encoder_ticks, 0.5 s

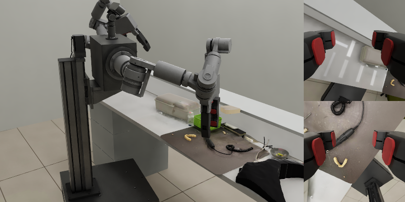R joints -19 50 52 -97 73 126 93, 487 -386 121, 7 0 -100, -76 -65 -6, 106. L joints -77 18 7 -110 65 -116 98, 410 502 378, 56 0 -83, 49 -81 33, 106. Torso joints 513. Base. Camera -344 -1734 848, 33 88 -34, 94 -35 0
1829,2620,2634,939,2881,3482,3108,106,1177,2256,2132,801,2788,726,3163,106,513,0,0,2048

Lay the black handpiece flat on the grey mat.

1758,2734,2713,1026,2710,3509,3406,106,1177,2256,2132,801,2788,726,3163,106,513,0,0,2048
